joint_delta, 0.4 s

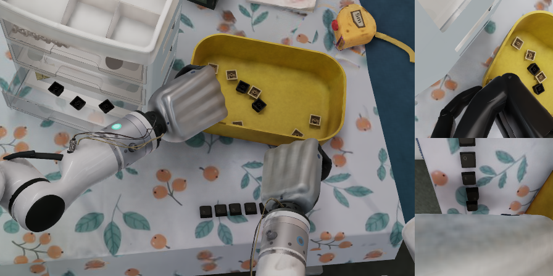R joints 30 -121 3 -98 -40 113 -98, 292 -244 34, 8 -29 -95, 100 4 7, 26, tips -11 97 113, -27 121 138, -27 80 81, -39 88 64, -56 85 55. L joints -70 -115 -8 -61 70 47 64, 426 -86 48, 38 -7 -92, 29 -94 19, 3, tips 1 100 105, 23 108 136, 24 80 83, 37 88 66, 53 88 56. Camera 2 9 866, 41 -13 -90, -7 -99 11

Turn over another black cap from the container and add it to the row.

R500580640417468444537511t500500501i500501500 L500500500500500500500497t500500500i500500500
